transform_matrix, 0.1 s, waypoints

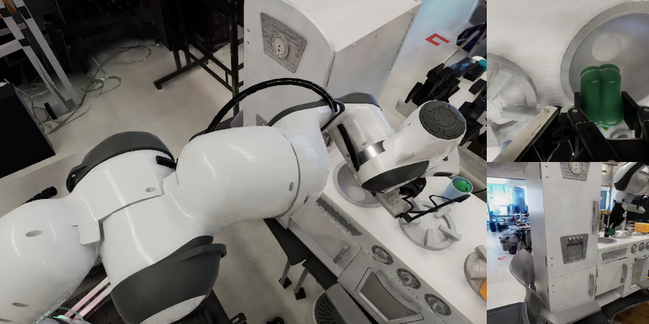R 825 -67 323, 29 16 -94, -10 99 14, 42. Camera 299 -251 987, 31 51 -80, 86 -52 0
matrix: -0.953 -0.102 0.286 0.825 -0.057 0.985 0.161 -0.067 -0.298 0.138 -0.945 0.323; gripper: 0.042

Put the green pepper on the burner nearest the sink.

matrix: -0.932 0.079 0.352 0.808 0.138 0.980 0.143 -0.121 -0.334 0.182 -0.925 0.348; gripper: 0.002
